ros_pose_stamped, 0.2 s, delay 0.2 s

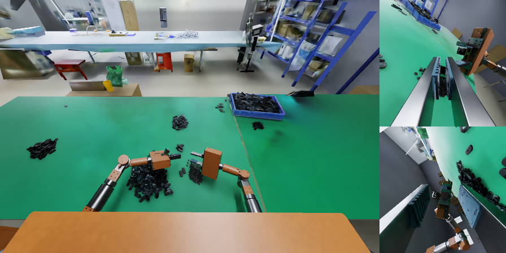R 457 -22 155, 42 90 -14, -47 8 -88, 40. L 467 66 150, 31 -92 -24, -72 -40 57, 7. Base. Camera 60 -1 835, 69 0 -72, 0 -100 0
right_pose: {position: {x: 0.4574, y: -0.0218, z: 0.1554}, orientation: {x: -0.676, y: 0.332, z: 0.013, w: 0.657}}
right_gripper: {position: 0.0405}
left_pose: {position: {x: 0.4671, y: 0.0663, z: 0.1504}, orientation: {x: 0.751, y: -0.240, z: 0.366, w: 0.494}}
left_gripper: {position: 0.0070}
base: {forward: 0.0000, left: 0.0000, turn_left: 0.000}

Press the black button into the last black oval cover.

right_pose: {position: {x: 0.4620, y: -0.0401, z: 0.1605}, orientation: {x: -0.732, y: 0.274, z: -0.044, w: 0.623}}
right_gripper: {position: 0.0400}
left_pose: {position: {x: 0.4748, y: 0.0790, z: 0.1392}, orientation: {x: 0.789, y: -0.246, z: 0.356, w: 0.436}}
left_gripper: {position: 0.0030}
